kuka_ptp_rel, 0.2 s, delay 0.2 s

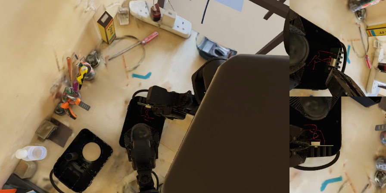R joints 29 -23 27 -123 -29 50 -30, 204 -110 70, 44 12 -89, 27 -96 0, 2. L joints 23 23 -36 -100 -9 15 -12, 212 -18 47, 43 -61 -66, -82 -58 0, 59. Camera 167 32 995, 9 -17 -98, -87 -50 0

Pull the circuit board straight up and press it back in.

R: PTP_REL {A1 0.37, A2 -0.04, A3 -0.37, A4 -1.39, A5 -0.47, A6 1.06, A7 -0.54}
R: GRIP(0.0)
L: GRIP(58.8)
